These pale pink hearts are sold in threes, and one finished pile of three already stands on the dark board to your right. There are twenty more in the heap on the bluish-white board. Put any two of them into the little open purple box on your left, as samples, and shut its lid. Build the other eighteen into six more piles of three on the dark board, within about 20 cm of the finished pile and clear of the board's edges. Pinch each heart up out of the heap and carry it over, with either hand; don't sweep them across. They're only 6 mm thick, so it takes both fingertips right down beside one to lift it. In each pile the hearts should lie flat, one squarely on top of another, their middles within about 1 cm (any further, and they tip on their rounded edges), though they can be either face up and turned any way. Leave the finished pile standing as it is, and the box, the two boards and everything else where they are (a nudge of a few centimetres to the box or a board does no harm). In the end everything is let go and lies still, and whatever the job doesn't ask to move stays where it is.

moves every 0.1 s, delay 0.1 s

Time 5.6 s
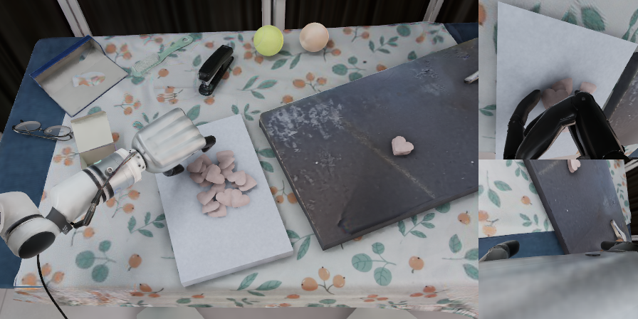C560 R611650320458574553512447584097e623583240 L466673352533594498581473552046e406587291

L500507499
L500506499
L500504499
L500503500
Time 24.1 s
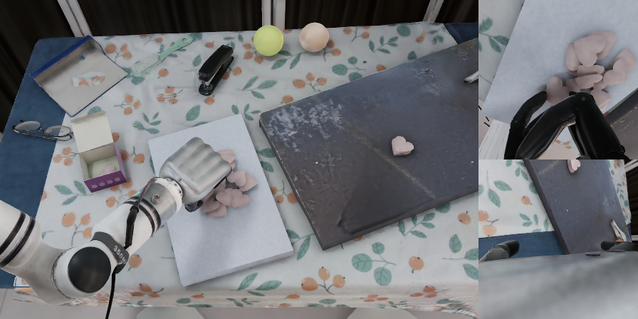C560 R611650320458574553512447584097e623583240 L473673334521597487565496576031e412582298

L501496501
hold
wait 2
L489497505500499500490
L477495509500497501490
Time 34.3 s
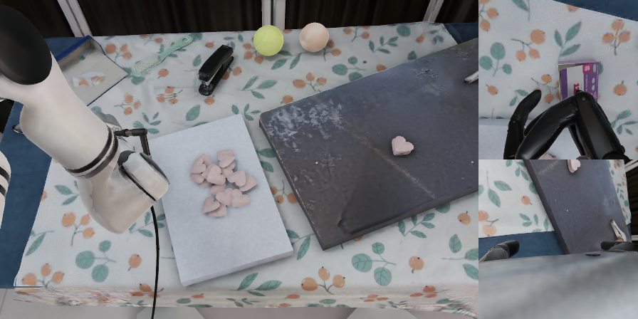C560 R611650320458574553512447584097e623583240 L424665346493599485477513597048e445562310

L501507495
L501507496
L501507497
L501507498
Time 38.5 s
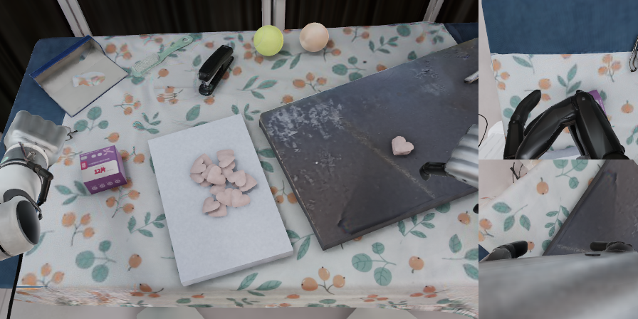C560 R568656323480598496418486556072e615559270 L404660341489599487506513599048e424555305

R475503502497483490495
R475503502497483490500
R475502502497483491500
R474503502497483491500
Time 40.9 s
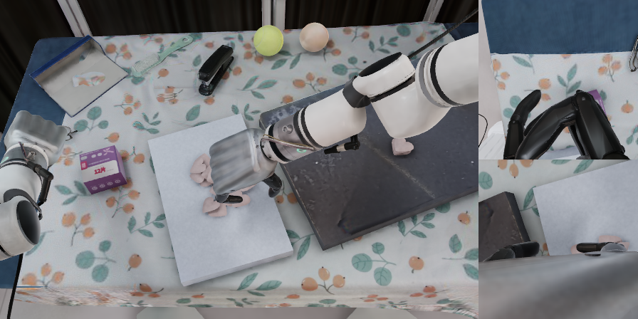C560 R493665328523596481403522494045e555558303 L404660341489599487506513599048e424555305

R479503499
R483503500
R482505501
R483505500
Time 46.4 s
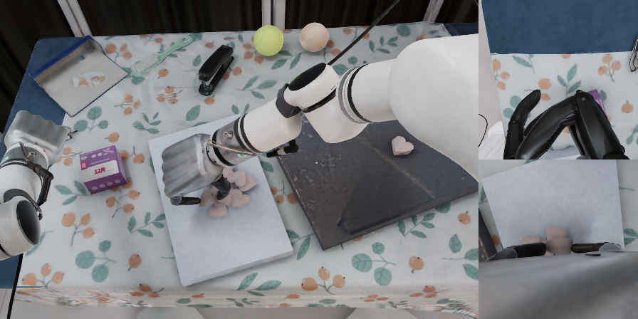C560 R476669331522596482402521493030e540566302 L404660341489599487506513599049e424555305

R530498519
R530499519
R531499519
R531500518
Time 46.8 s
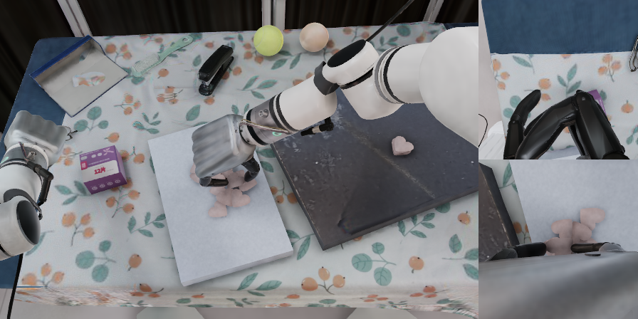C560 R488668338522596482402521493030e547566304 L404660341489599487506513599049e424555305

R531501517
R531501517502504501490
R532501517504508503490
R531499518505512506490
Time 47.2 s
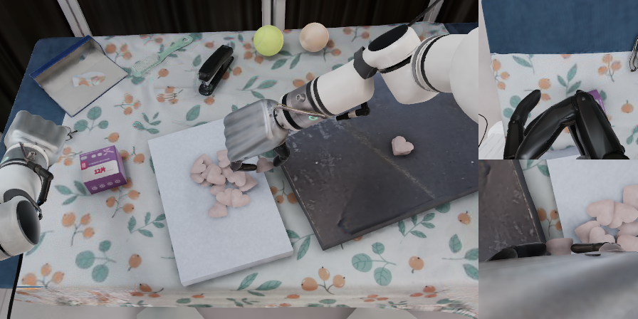C560 R501668345521597484402520496030e555568305 L404660341489599487506513599049e424555305

R530499519506514506490
R530500519506515506490
R530499519506515507490
R532500518506515507490
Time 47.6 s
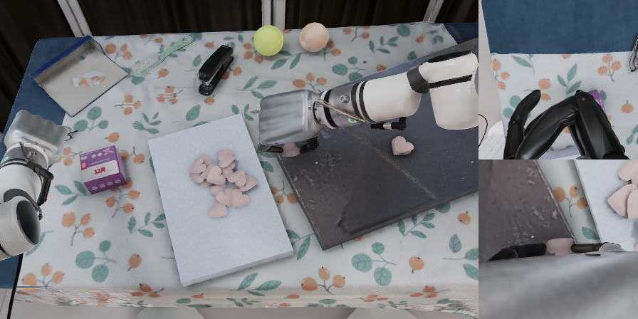C560 R512668352510599492402511515030e571568304 L404660341489599487506513599049e424555305

R532500517506515506490
R531501517506515506490
R531501517506515507490
R528506514503511505490
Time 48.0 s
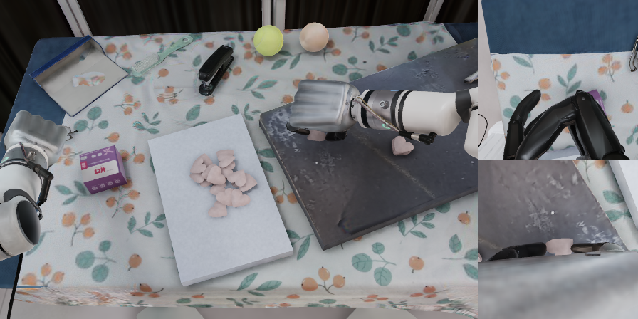C560 R525668359501600502406500534030e586573299 L404660341489599487506513599049e424555305

R523509512501506503490
R516508509501502502490
R511511504
R507512502
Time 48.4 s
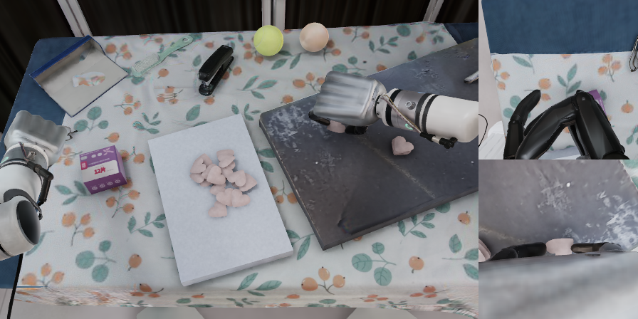C560 R534671364497600505409495542030e591579297 L404660341489599487506513599049e424555305

R504511500
R503509500
R503508500
R502508499
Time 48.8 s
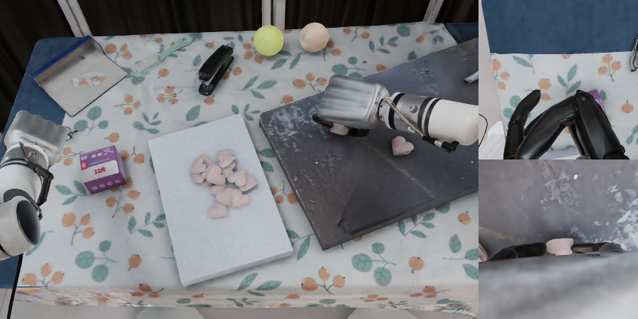C560 R535674365497600505409495542030e589583297 L404660341489599487506513599049e424555305

R502508499
R502507499
R502505499500500500514
R501503499500500500507
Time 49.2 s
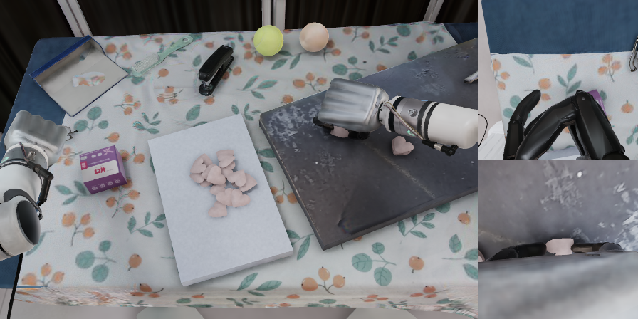C560 R536677365497600505409495542030e589585297 L404660341489599487506513599049e424555305

R501502499
hold
hold
hold
R500499500500500499522
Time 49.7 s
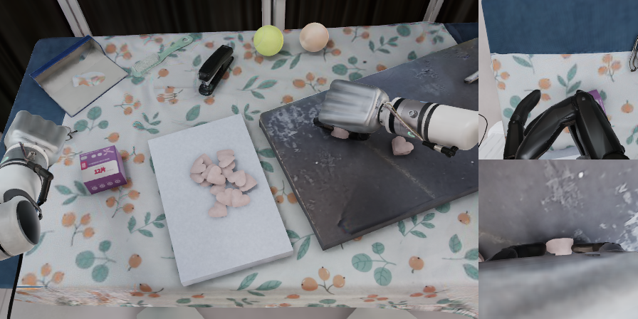C560 R536677365496600505409495542030e589585297 L404660341489599487506513599049e424555305

R500498500500500499522
R500498501500500500512
R501499501500500500505
hold
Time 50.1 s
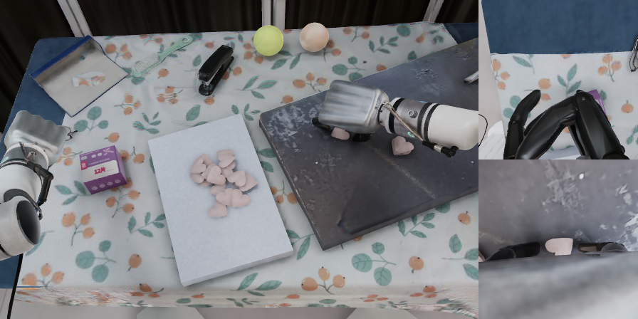C560 R536677365497600505409495542044e589585297 L404660341489599487506513599049e424555305

hold
hold
R499490500
R499481500501499501500
R490476501502498502500
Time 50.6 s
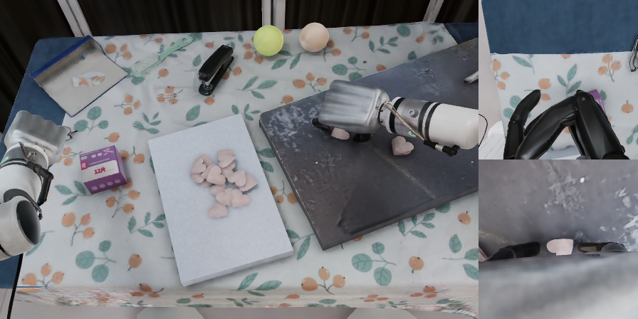C560 R536675364497600504409496541044e589583297 L404660341489599487506513599049e424555305

R481477499502497502500
R471485496502496503500
R469493496502496502500
R466499492501495502500
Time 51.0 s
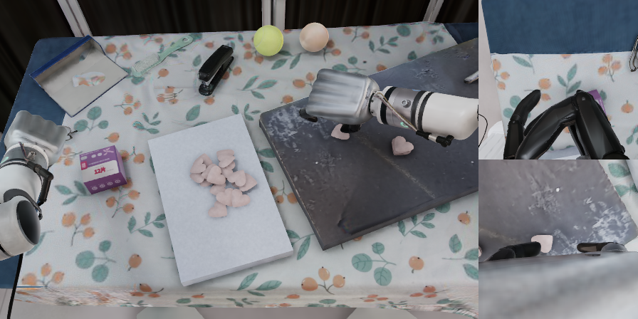C560 R527668364494600508407492536044e589579298 L404660341489599487506513599049e424555305

R465499492501495503500
R466500493501496503496
R466500493501496503500
R466500493501496503500
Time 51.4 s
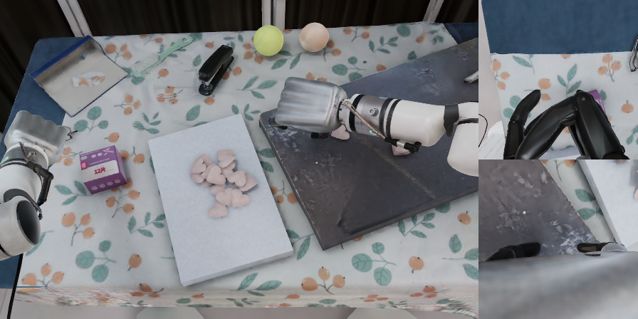C560 R514668361491599509405488529044e585581299 L404660341489599487506513599049e424555305

R466499494502495502500
R466499494502495502500
R466499493501496503500
R466500492501496503500
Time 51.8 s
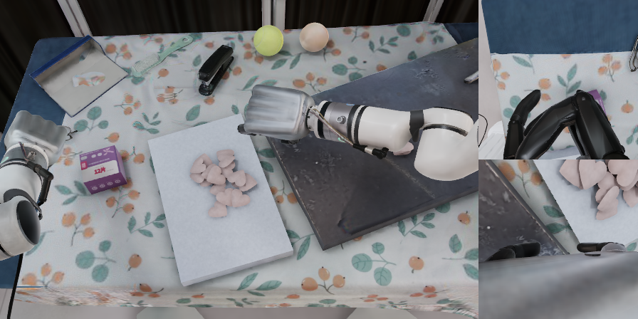C560 R500668358487599511404485522044e579585301 L404660341489599487506513599049e424555305

R468500493501496502500
R479500496501497501500
R483501497501498501500
R482502497501498502500
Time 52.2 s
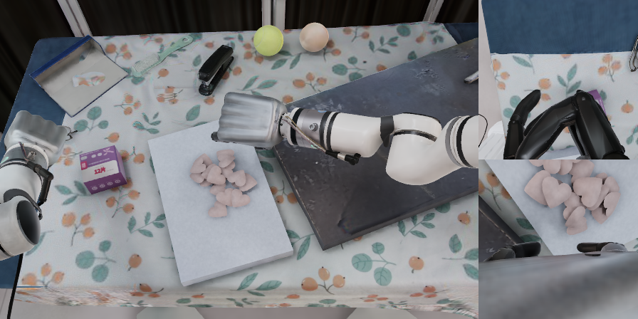C560 R489668356485598512403483517044e572588302 L404660341489599487506513599049e424555305

R481502495500497502500
R485501497
R489503498
R491504498500499500500
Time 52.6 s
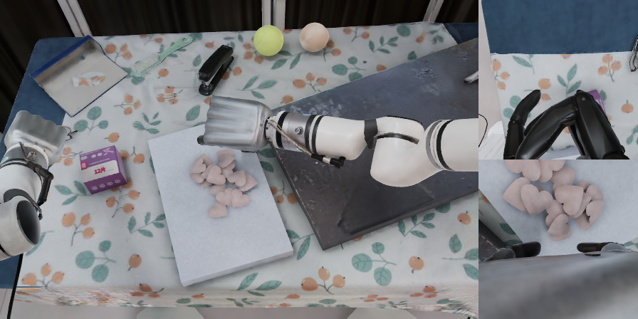C560 R483669355483598512403481514044e568590302 L404660341489599487506513599049e424555305

R493504498
R493504498
R493504498
R493503498501500501500
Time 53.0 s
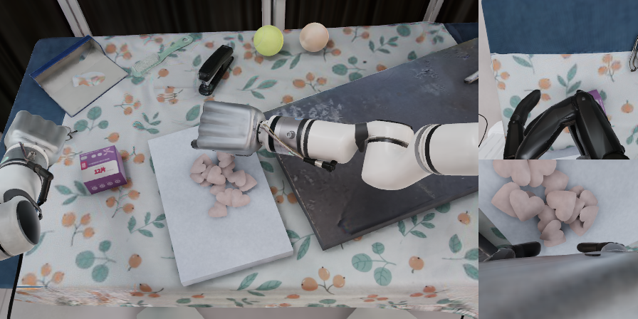C560 R480670355483598512403481514044e566592302 L404660341489599487506513599049e424555305

R495502499
R498501499
hold
hold
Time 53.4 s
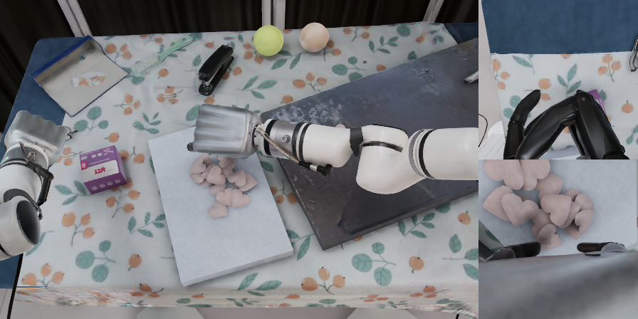C560 R479671354482598513403481513044e565593301 L404660341489599487506513599049e424555305

hold
R500503501
R500506500
R501505499
R500506499
R500507501
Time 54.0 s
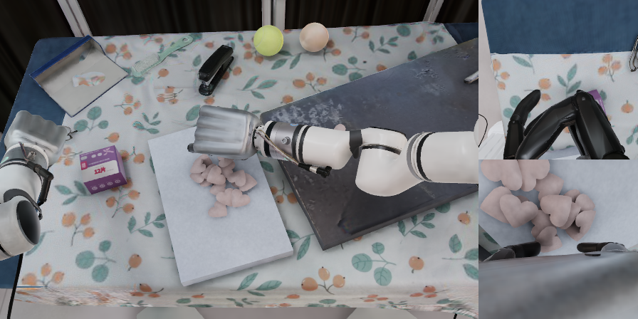C560 R479673354482597513403480514044e564595301 L404660341489599487506513599049e424555305

R500506499
R500504498
R500504499
R498505500
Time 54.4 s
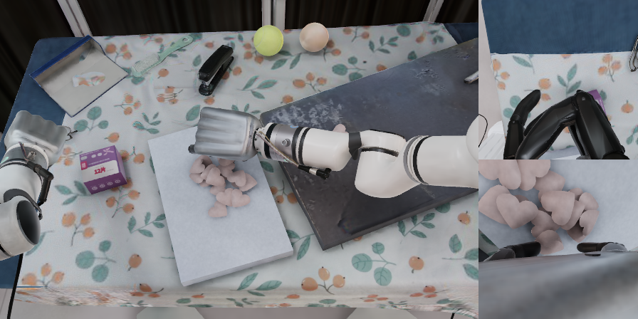C560 R479674355482597513403480514044e563596300 L404660341489599487506513599049e424555305

R496505501
R494503501
R493501501
R493501501
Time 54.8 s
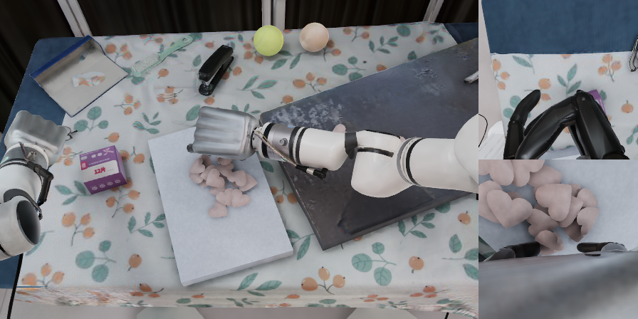C560 R477675356481597513403480514044e560598300 L404660341489599487506513599049e424555305

R494501501
R500500500500500500500
R500500500
hold
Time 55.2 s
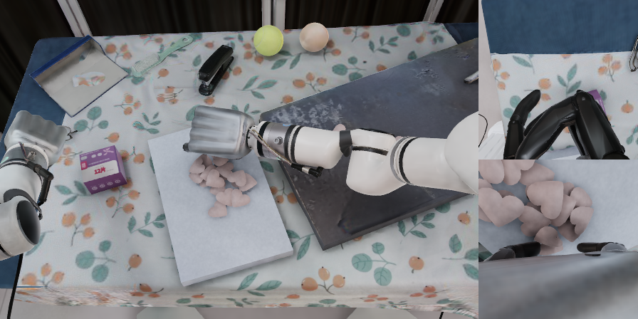C560 R476675356481597513403480514044e558598300 L404660341489599487506513599049e424555305

hold
hold
R499495500499499495500
R500490500499498490500
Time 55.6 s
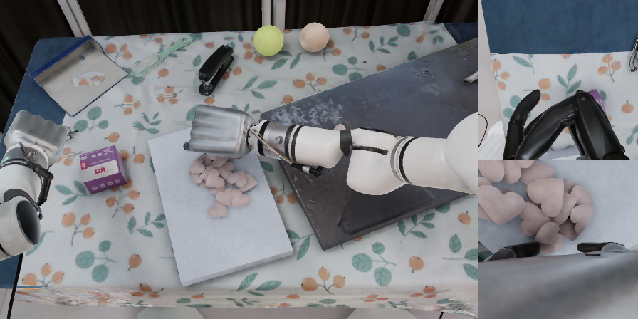C560 R476675356483598512403481514044e558596300 L404660341489599487506513599049e424555305

R504488504499499486500
R508491507499500484500
R506494506500500491500
R502497503501500497500
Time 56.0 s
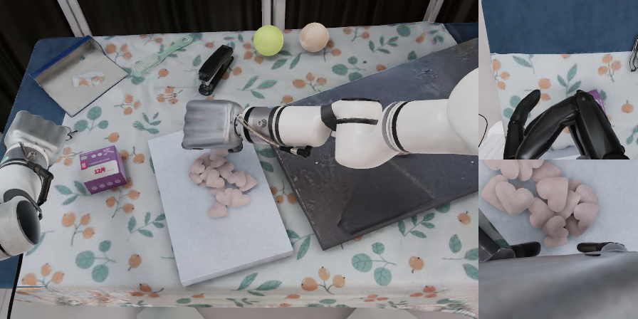C560 R477672357500600509401499513044e556585304 L404660341489599487506513599049e424555305

hold
hold
R500498502
R500498501
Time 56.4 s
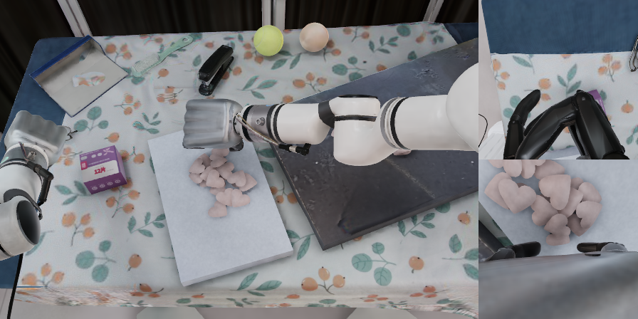C560 R478672357502600509401500513044e555583304 L404660341489599487506513599049e424555305

hold
hold
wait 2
R500503501498503501500
R500506501495507501500
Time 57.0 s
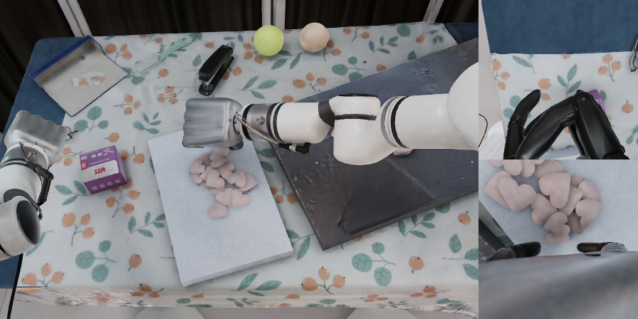C560 R478671358502600509401500514044e555583304 L404660341489599487506513599049e424555305

R500507500495506501500
R500507500495506501500
R500508500494508501500
R500507500495507501500
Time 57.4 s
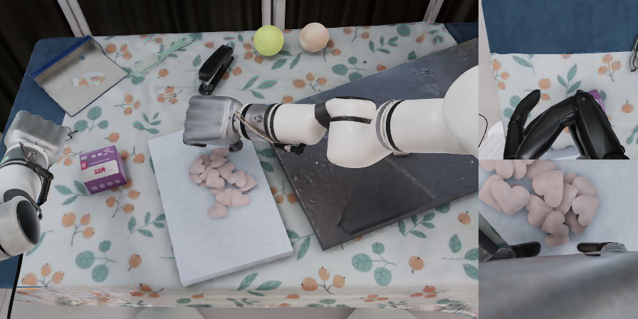C560 R478674358500600502403500523044e554585304 L404660341489599487506513599049e424555305

R500507500496505501500
R500508500496505501500
R500507499497504501500
R500505498
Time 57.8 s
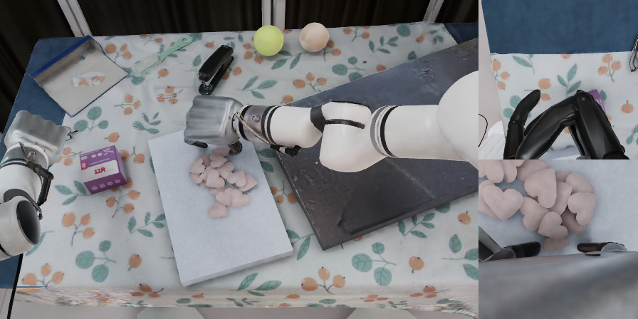C560 R478676358499600496405500531044e554587303 L404660341489599487506513599050e424555305

R500504499
R500504499
R500505499
R500505499
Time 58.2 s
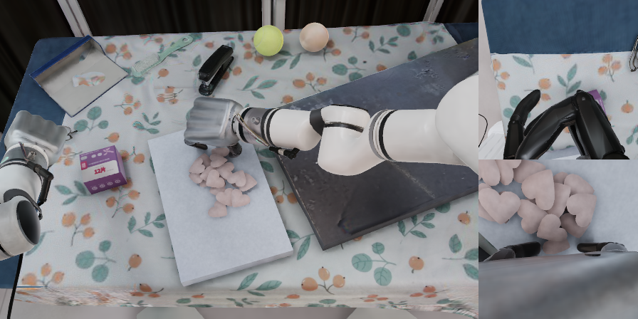C560 R477677358498600495405500533044e553588303 L404660341489599487506513599050e424555305

R500505499
R501505498
R500500500500500500500
hold
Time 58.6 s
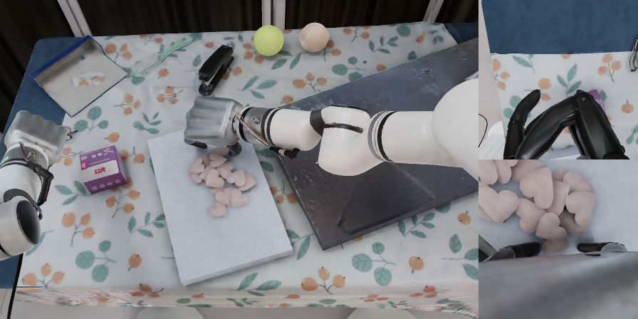C560 R477677359497600495406498533044e553589303 L404660341489599487506513599050e424555305

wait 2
R500502500500500500486
R500503500500500500486
R500502499500500500482
R500501499500499500487
R500501499500500500491
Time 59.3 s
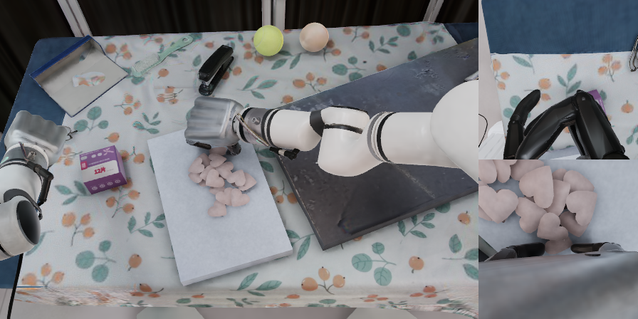C560 R477678359497600495406498533031e553589303 L404660341489599487506513599050e424555305

R500500500501500499492
R500500499499501500492
R500497500
R500493501
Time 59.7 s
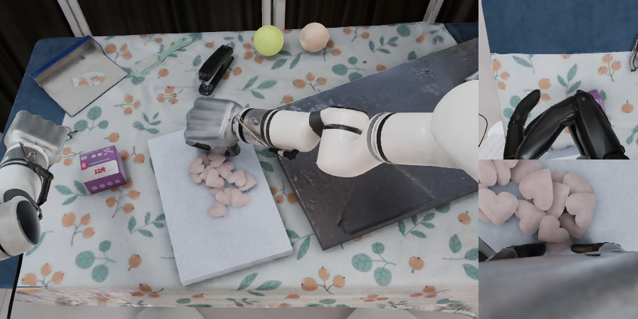C560 R477678359497600495406499533030e553589303 L404660341489599487506513599050e424555305

R500483501
R499473501
R499481503
R500494503
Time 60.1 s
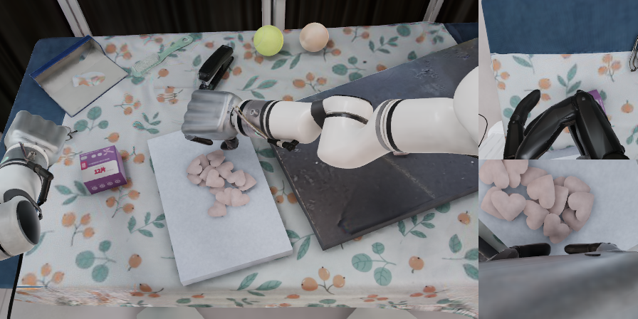C560 R477671359497600495406499533017e556585304 L404660341489599487506513599050e424555305

hold
R500500500
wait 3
R502499497497507501506
R501499494494509502506
R503502490490512504500
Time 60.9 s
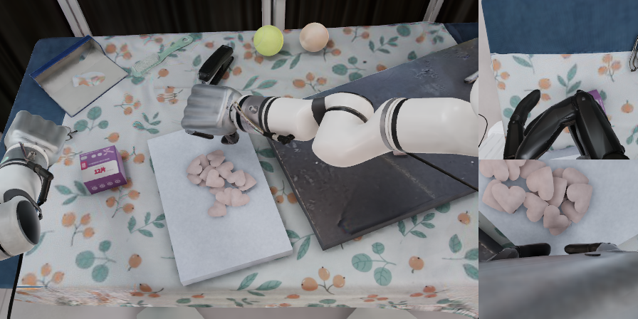C560 R478670359498600496407500536017e558584304 L404660341489599487506513599050e424555305

R505501493494514501509e470461504
R507497496493519501509e464458501
R511496499492522501511e466464498
R510496499492521502510
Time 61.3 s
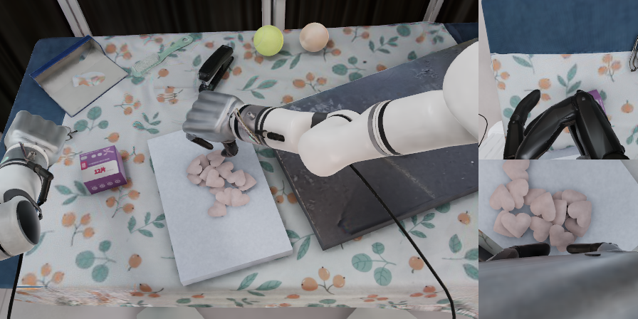C560 R479671354494599485415502552022e551576304 L404660341489599487506513599050e424555305

R506497496494517502512
R505497494494516501510
R505498494493516501512
R505497496493515501510
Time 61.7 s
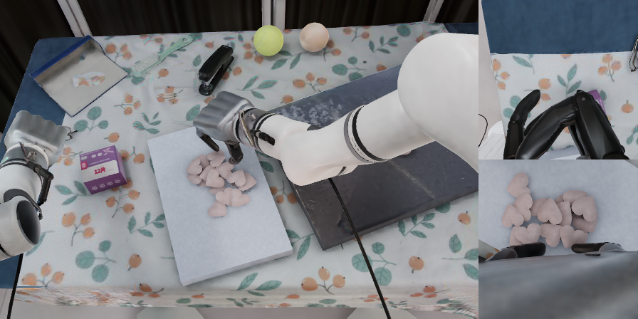C560 R481670352487596477431507572033e541567302 L404660341489599487506513599050e424555305

R508498491496510501513
R508499488498505501511
R508500490499503500507
R505498495
